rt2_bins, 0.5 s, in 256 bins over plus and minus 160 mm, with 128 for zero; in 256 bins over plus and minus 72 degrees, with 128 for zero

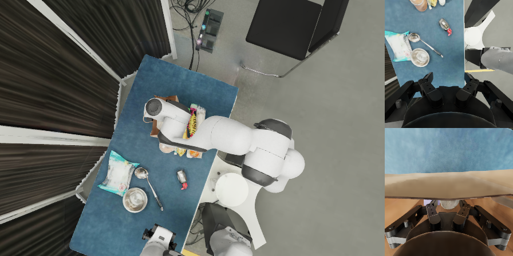R 534 -267 159, -9 -8 -99, 30 -95 5, 62. L 332 245 309, -1 1 -100, -100 3 1, 85. Camera 362 -160 1422, 3 -7 -100, -91 -40 0

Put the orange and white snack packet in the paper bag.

0 128 128 128 128 128 128 70 128 128 128 128 128 128 0
